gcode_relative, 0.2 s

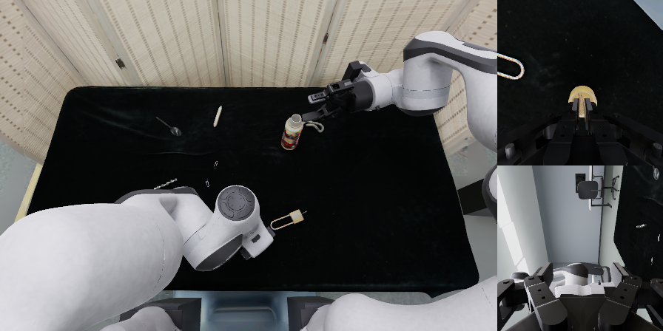R 540 -182 279, -28 96 0, -1 0 -100, 70. L 265 -1 50, 0 0 -100, -64 77 0, 7. Camera 135 -25 852, 40 0 -92, -1 -100 -1

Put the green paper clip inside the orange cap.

T1 G91 G1 X0.0 Y0.0 Z0.0 A0.0 B0.0 C0.0 S70.4
T2 G91 G1 X-0.8 Y1.1 Z0.0 A0.1 B-0.1 C0.0 S3.1
